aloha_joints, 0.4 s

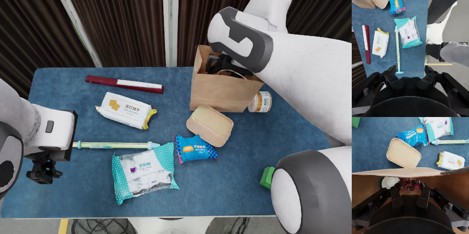R joints 5 26 -2 -101 18 121 135, 627 -164 170, -10 25 -96, 14 96 23, 56. L joints 0 -41 0 -154 1 112 45, 328 252 316, 0 2 -100, -100 1 0, 85. Camera 190 -12 869, 39 -1 -92, 0 -100 1
[-0.002, -0.720, -0.001, -2.683, 0.015, 1.963, 0.791, 1.00, 0.080, 0.457, -0.033, -1.771, 0.317, 2.113, 2.362, 0.66]

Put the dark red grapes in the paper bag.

[-0.002, -0.720, -0.001, -2.683, 0.015, 1.963, 0.791, 1.00, 0.073, 0.469, -0.016, -1.816, 0.349, 2.195, 2.317, 0.29]
